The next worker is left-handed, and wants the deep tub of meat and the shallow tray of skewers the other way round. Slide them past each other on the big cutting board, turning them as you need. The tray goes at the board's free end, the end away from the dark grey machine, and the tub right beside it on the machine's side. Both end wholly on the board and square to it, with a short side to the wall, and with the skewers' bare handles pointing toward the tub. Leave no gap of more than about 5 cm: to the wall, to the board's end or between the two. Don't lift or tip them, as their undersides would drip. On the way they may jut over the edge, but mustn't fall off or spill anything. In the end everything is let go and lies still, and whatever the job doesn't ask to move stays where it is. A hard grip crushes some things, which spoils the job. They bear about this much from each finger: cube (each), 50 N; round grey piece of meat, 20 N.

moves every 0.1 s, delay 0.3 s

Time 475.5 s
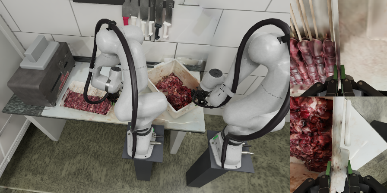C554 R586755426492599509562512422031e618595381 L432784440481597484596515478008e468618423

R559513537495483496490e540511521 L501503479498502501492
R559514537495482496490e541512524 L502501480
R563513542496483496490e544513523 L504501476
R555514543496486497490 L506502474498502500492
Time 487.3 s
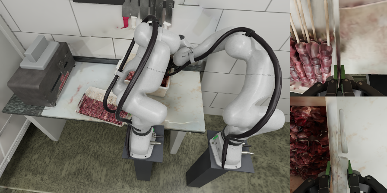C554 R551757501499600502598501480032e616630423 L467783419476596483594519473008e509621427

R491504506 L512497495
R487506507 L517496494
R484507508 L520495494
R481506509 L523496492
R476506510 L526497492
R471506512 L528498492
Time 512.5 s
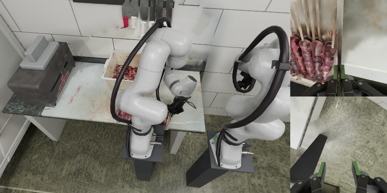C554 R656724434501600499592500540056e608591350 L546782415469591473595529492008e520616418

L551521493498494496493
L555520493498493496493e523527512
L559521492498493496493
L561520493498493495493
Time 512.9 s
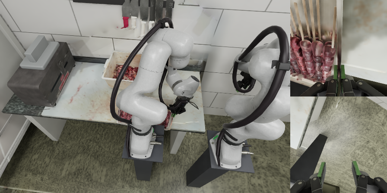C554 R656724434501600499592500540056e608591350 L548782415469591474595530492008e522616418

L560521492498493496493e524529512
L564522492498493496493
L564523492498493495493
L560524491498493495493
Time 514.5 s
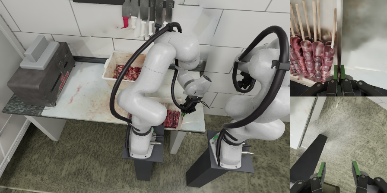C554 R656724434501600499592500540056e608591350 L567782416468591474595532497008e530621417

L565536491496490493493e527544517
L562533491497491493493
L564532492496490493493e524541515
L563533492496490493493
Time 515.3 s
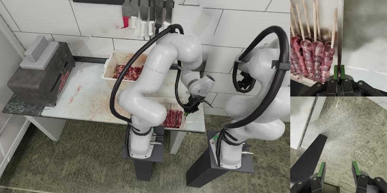C554 R656724434501600499592500540056e608591350 L573782417468591473594533500008e532623417

L563537493497490492493e525545516
L563539493497490492493e525546516
L563538493496489492493e525545516
L563540492496489492493e526547517
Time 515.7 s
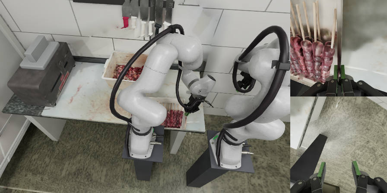C554 R656724434501600499592500540056e608591350 L574782417468591474594533500008e532623417

L559540492497491492493
L557541493497491492492
L557542495497491492492
L562543497497489492493e525550517
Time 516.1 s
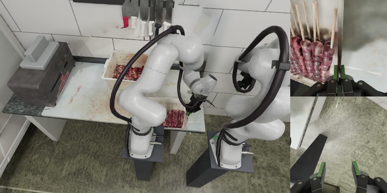C554 R656724434501600499592500540056e608591350 L578782418469591473594533502008e533624418

L562541497497489492493
L562545496496488492493e526551517
L562548495496488492493e527554518
L558545494497490492493e525550516
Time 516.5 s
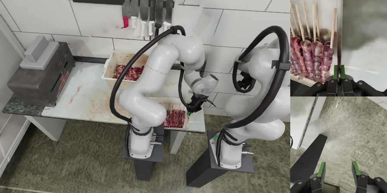C554 R656724434501600499592500540056e608591350 L578781418468591474594533501008e534624417

L558547493497490492493e526550516
L556546493497490492493e525549516
L555547492497490492493e525550516
L553549492497491491493
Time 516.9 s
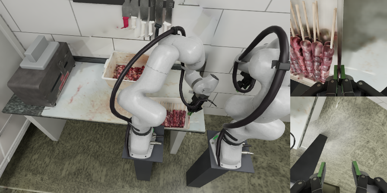C554 R656724434501600499592500540056e608591350 L579782419468591473594534503008e534625418

L550551490497491491492e524550516
L550552490497491491492e525550516
L550550491497491491493
L550549490497491491493e524549516
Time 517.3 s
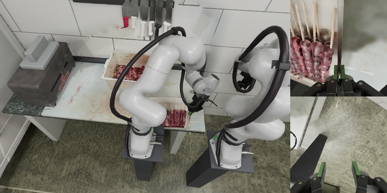C554 R656724434501600499592500540056e608591350 L581782419468591472594534504008e535626418

L555550493497490491492e525552516
L556548494497490491493
L554550493497491491492e525551516
L554551493497490491493e525552516
L553554491497490491493e526554516
L553556490496490491493e527555517
L500500500500500500493
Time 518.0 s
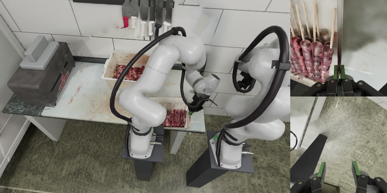C554 R656724434501600499592500540056e608591350 L581782419468591473594534504008e535626418

hold
hold
hold
hold
hold
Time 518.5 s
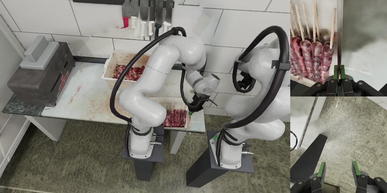C554 R656724434501600499592500540056e608591350 L581782419468591473594534503008e535626418

L500502499
L500502498
L500501498
hold
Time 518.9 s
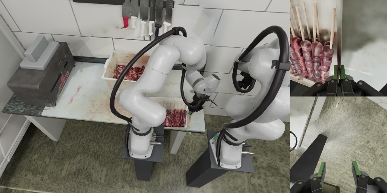C554 R656724434501600499592500540056e608591350 L581782420468591474594534503008e535625417

hold
hold
hold
hold
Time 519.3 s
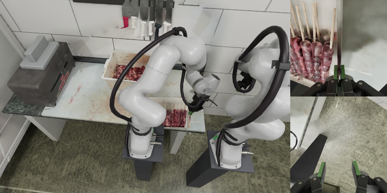C554 R656724434501600499592500540056e608591350 L581782420469591473594534503008e536625417

hold
L500502498
L500504498
L500506499
L500508498
L500508498
L500508499
L500508499
L500508499
L500508499
L500508499
L500508499
L500508499
L507508500500499500493
L514509501500497500493
L519510502500496500493
L526510503500495500493
L532510504500494499493
L537511506500493498493
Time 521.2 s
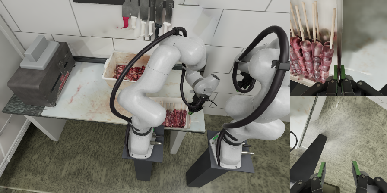C554 R656724434501600499592500540056e608591350 L581782419468591473594534504008e536626417

L543512507502493496493
L548514509503493494492
L552515511504492492492
L555516512504492491492
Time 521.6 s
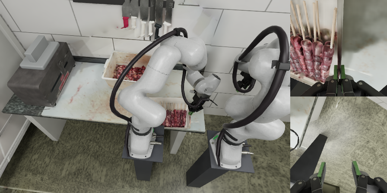C554 R656724434501600499592500540056e608591350 L582782420466590471593537505008e537627417

L557516514505492490492
L558517515505492489492
L561515517505491489492e514523506
L566517520506490488492
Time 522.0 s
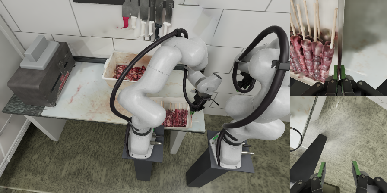C554 R656724434501600499592500540056e608591350 L584782420467590471593536507008e538628417

L570514522507490487492e514524506
L569515522507490487492
L566517520506491487492
L559516519505492488492
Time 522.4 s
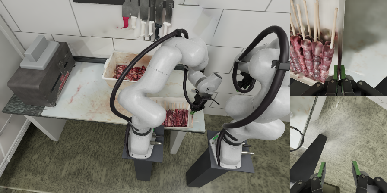C554 R656724434501600499592500540056e608591350 L587782422469591471593535509008e538628417

L556516519505492489492e512524507
L559518522506491488492
L560519523506491488492
L561517525506491488492e513527508
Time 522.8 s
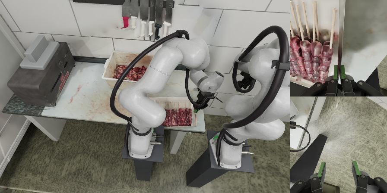C554 R656724434501600499592500540056e608591350 L593782424473592473594531513008e539629417

L564518529507490488492
L565515531506490488492e514530509
L565512532506490488492
L566514532507489488492e513530509
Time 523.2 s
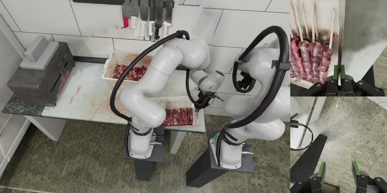C554 R656724434501600499592500540056e608591350 L595782426475593473594530514008e540630417

L566516532507489488492e514531510
L567513534506489489492e514531510
L566515534507489489492e514532510
L563516531506490489492e514532510
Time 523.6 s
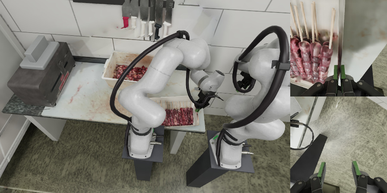C554 R656724434501600499592500540056e608591350 L596782426475593473594529515008e540630417

L563518530506490489492e514533510
L565515534506490489492e514533510
L565516534506490490492e514534510
L563518532506490490492e515534510
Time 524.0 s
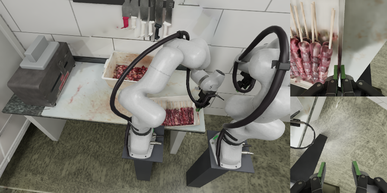C554 R656724434501600499592500540056e608591350 L597782427476593473594529516008e540630417

L563519532506490490492e515535510
L564518535506489490492e515536511
L564519535506489490492e515537511
L563519536506490490492
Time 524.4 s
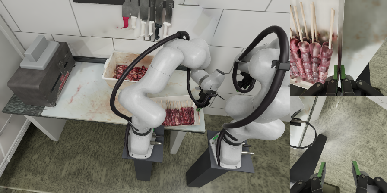C554 R656724434501600499592500540056e608591350 L597782428476593473594529516008e540631417

L500500500500500500492
hold
L498499499
L498499499
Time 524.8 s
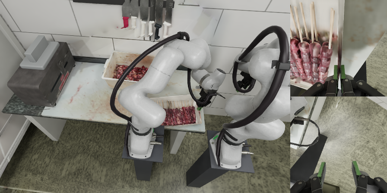C554 R656724434501600499592500540056e608591350 L600782430477594473594528519008e541632417

L498499499500500500514
L498499499500500500512
L498499499500500500511
hold
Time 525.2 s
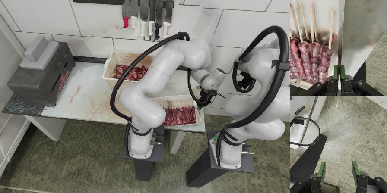C554 R656724434501600499592500540056e608591350 L600782430477594473594528519008e541632417

L502498502
L502498502
L502499502
hold
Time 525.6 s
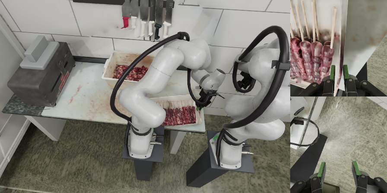C554 R656724434501600499592500540056e608591350 L599782430477593473594529518019e541632417

hold
hold
hold
hold
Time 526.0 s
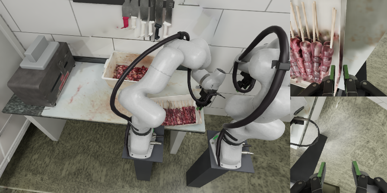C554 R656724434501600499592500540056e608591350 L600782430477594473594528519019e541631417

L500504499503503497500
L500507499506506494500
L499506499506506495500
L497503499504505497500
L498500500503504498500
L499499502503503499500
L499499503503503499500
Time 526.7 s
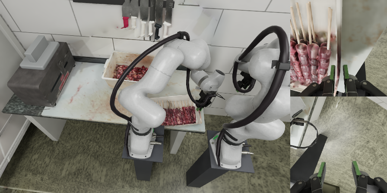C554 R656724434501600499592500540056e608591350 L600784429480595477596524517019e541631417

L499499503502502500500
L499499502
hold
hold
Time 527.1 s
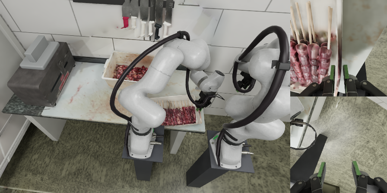C554 R656724434501600499592500540056e608591350 L600783429481596478596523515019e540630417

hold
hold
L500501501500500500481
L500501501500500500481
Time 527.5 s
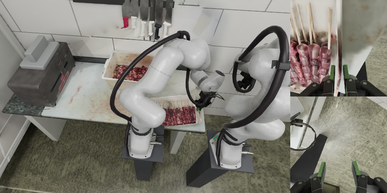C554 R656724434501600499592500540056e608591350 L599783429481596479596523515019e540630416

L501501501500500500485
L498501500500500501493
L498501500500500501493
L498501500500500501493
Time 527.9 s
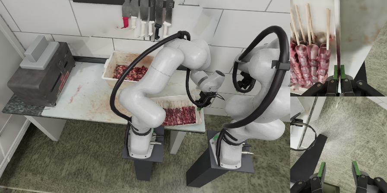C554 R656724434501600499592500540056e608591350 L600783430481596480596522515008e541630416

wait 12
L505500502500498500493
L511500505500496500493
L516500507500495500493
L521502508500494500493
L525503510500493500493
L529504511500493499493
L533505514500492497493
L536507517500492496493
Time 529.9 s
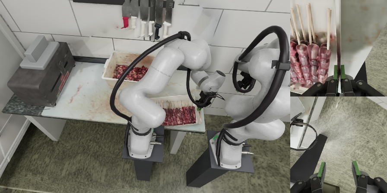C554 R656724434501600499592500540056e608591350 L600783430479595479596525516008e541630416

L539508520501492495493
L542507523501491494492e510522506
L545508526501490494492
L548505528501490493492e510524507
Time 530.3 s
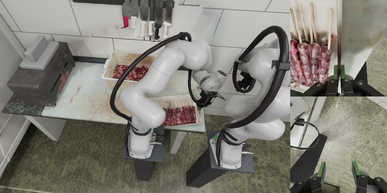C554 R656724434501600499592500540056e608591350 L600783430476595479595527517008e542632416

L551506531501489493492
L551507529502490492492e511527507
L553509531502489491492
L553510530502490491492
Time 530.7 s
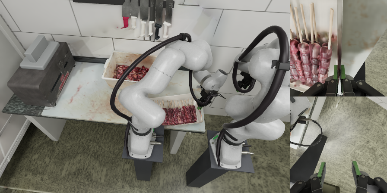C554 R656724434501600499592500540056e608591350 L601783433475594478594529520008e543633417

L550511527501491491492
L550509527501491491492e511528507
L552508532502490491492
L553505534502489491492e510529507
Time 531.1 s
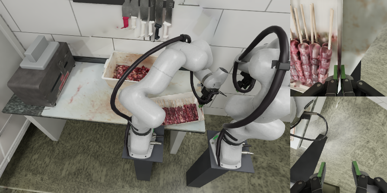C554 R656724434501600499592500540056e608591350 L604783437476595478593529524008e544635417

L554507538502488490492e511532508
L552508537502489490492
L550505536502490490492e509529508
L552502542502489490492e509530508
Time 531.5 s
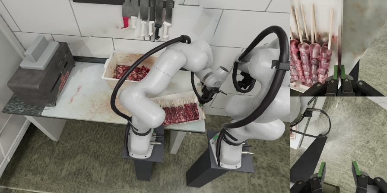C554 R656724434501600499592500540056e608591350 L606783441477595478592529528008e544637418

L549503541502490490492
L547503541502490490492e507530509
L547502546502488490492
L545503547502488490492e506532511
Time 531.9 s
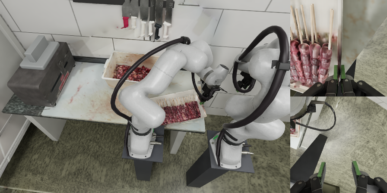C554 R656724434501600499592500540056e608591350 L608783444477595477591529530008e545639419

L545505552502486490492e505534512
L541506550502487490492
L535507541501489491492
L529509535501490491492e501527511
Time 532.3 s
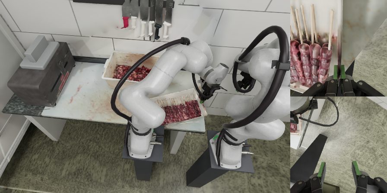C554 R656724434501600499592500540056e608591350 L610783450479595477589529536008e545641420

L527510539501489491492
L524507541501488491492e498525513
L521505546501487491492
L518502547502487491492e494520514
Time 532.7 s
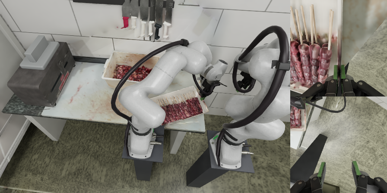C554 R656724434501600499592500540056e608591350 L611783454480595476588528539008e545644421

L514500551502485491492
L510502546502486492492
L507503537502488493492
L505504529501489494492
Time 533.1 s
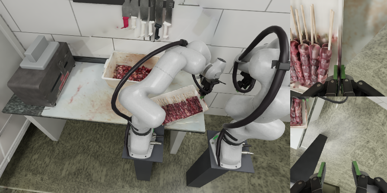C554 R656724434501600499592500540056e608591350 L610783461483595475585527545008e544646423

L502506526501489494492
L500505525501489494492
L496506526502489494492
L493508525502489495492
